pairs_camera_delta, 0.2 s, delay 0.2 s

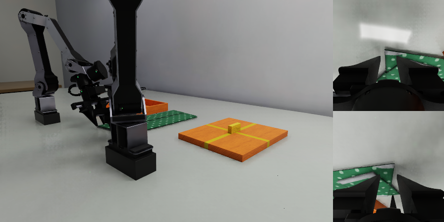R -167 60 754, -23 75 62, -88 11 -46, 33. L -257 43 853, 37 93 -6, 58 -18 79, 31. Camera 260, 0 -97 -23

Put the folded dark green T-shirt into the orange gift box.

R: position x=-2 y=+7 z=+4 rotation rx=-0.5 ry=-0.1 rz=-0.2 grip=-33 | L: position x=+9 y=+3 z=-3 rotation rx=-0.2 ry=+0.2 rz=-0.6 grip=-31
